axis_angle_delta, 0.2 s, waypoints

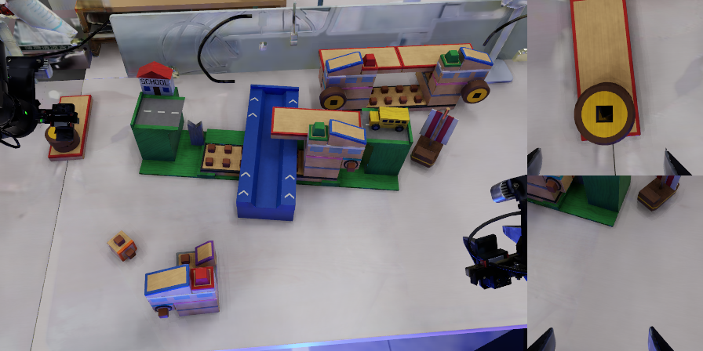R 259 -312 177, 68 19 -71, 26 -96 0, 54. L 514 365 96, 49 -1 -87, -3 -100 0, 77. Camera -2 0 710, 56 -2 -83, -2 -100 1

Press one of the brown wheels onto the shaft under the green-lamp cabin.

right position: 0.0 0.0 0.0; rotation: -0.67 -0.46 -0.58 0.1; gripper: 5.5
left position: 0.1 0.1 0.1; rotation: 0.40 -0.79 0.46 0.6; gripper: 7.8
